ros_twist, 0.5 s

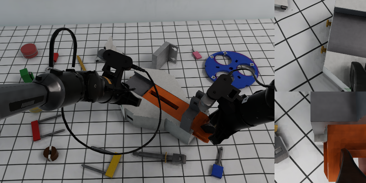R 332 -118 70, 32 40 -86, 76 -65 -3, 30. L 440 88 68, 57 -34 -75, -51 -86 0, 7. Camera 17 48 581, 64 1 -77, -1 -100 -2

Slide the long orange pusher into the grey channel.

right_twist: {linear: {x: 0.013, y: 0.016, z: -0.001}, angular: {x: 0.00, y: 0.00, z: 0.00}}
right_gripper: {position: 0.000}
left_twist: {linear: {x: 0.001, y: 0.000, z: 0.001}, angular: {x: 0.00, y: 0.00, z: 0.00}}
left_gripper: {position: 0.007}
